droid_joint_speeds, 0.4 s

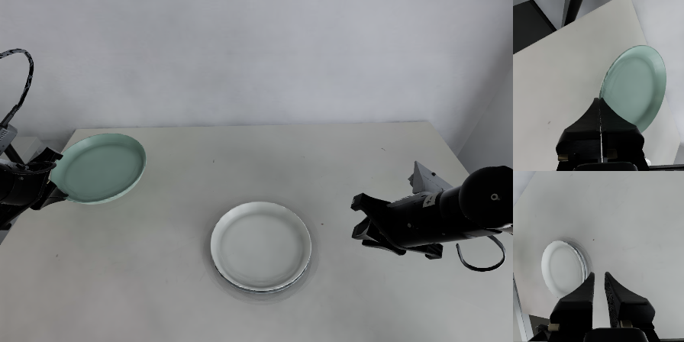R joints 17 82 -41 28 29 18, 279 -152 91, 36 38 -85, -27 -83 -49, 18. L joints 22 92 -52 -44 27 -1, 370 383 87, 55 -5 -84, 70 -53 49, 3. Camera 10 9 507, 71 2 -71, 1 -100 -2

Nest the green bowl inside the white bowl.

[0.00, 0.00, 0.00, 0.00, 0.00, 0.00, 0.82, -0.28, -0.20, 0.18, 0.02, -0.02, -0.03, 1.00]
